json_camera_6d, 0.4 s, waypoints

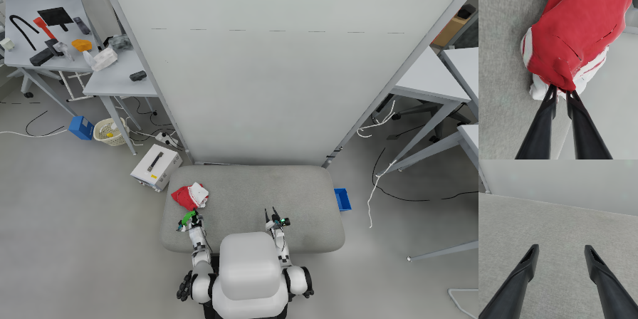R 174 285 1115, -21 -75 62, 97 -23 6, 41. L -269 300 1170, -28 -32 91, -26 -88 -39, 10. Camera 1241, -2 -46 -89
{"right": {"position": [0.174, 0.285, 1.115], "rotation": [-0.098, -0.619, -0.779, 0.972, -0.228, 0.059], "gripper": 0.041}, "left": {"position": [-0.269, 0.300, 1.170], "rotation": [-0.924, 0.348, -0.161, -0.264, -0.881, -0.392], "gripper": 0.010}}

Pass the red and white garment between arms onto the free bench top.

{"right": {"position": [0.174, 0.285, 1.115], "rotation": [-0.098, -0.619, -0.779, 0.972, -0.228, 0.059], "gripper": 0.041}, "left": {"position": [-0.263, 0.298, 1.171], "rotation": [-0.925, 0.347, -0.154, -0.266, -0.881, -0.390], "gripper": 0.000}}
